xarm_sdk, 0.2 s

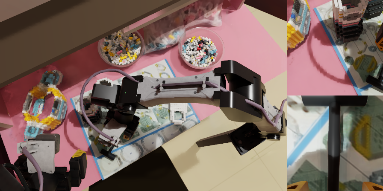R 230 117 25, -27 42 -87, 83 55 1, 41. L 231 263 193, 55 -32 -77, -51 -86 0, 87. Camera 123 84 728, 25 -14 -96, -50 -87 0
right.set_servo_cartesian([230.2, 117.2, 25.3, 179.6, -30.1, 123.7])
right.set_gripper_position(370)
left.set_servo_cartesian([230.9, 263.1, 192.9, -179.7, -39.6, -30.7])
left.set_gripper_position(782)

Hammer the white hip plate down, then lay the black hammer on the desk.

right.set_servo_cartesian([230.2, 116.3, 19.7, 180.9, -29.8, 122.1])
right.set_gripper_position(363)
left.set_servo_cartesian([230.9, 263.1, 192.8, -179.7, -39.6, -30.7])
left.set_gripper_position(787)
